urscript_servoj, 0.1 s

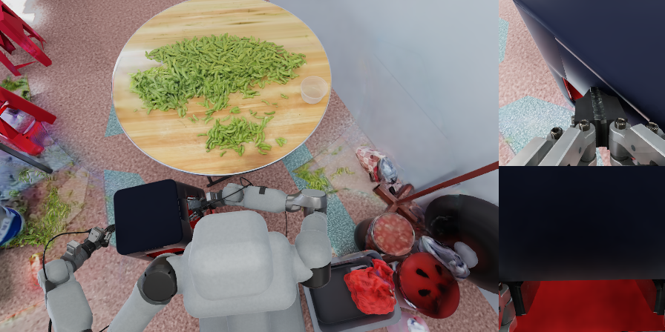R joints -23 73 -55 84 28 -8 -24, 286 285 628, -7 88 -47, 99 11 6, 70. L joints 126 -48 -87 -95 -29 -1 62, 234 546 723, 64 -33 -70, -54 -83 -11, 0. Camera -6 -40 1935, 36 -2 -93, -9 -100 -1
servoj([-0.4014, 1.2660, -0.9658, 1.4665, 0.4807, -0.1439, -0.4163]) # right
rq_move(77) # right
servoj([2.1991, -0.8374, -1.5103, -1.6515, -0.5050, -0.0143, 1.0823]) # left
rq_move(255) # left

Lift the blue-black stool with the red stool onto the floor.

servoj([-0.3969, 1.2630, -0.9508, 1.5118, 0.4848, -0.1436, -0.4105]) # right
rq_move(78) # right
servoj([2.2045, -0.8451, -1.5252, -1.6770, -0.5449, -0.0037, 1.1195]) # left
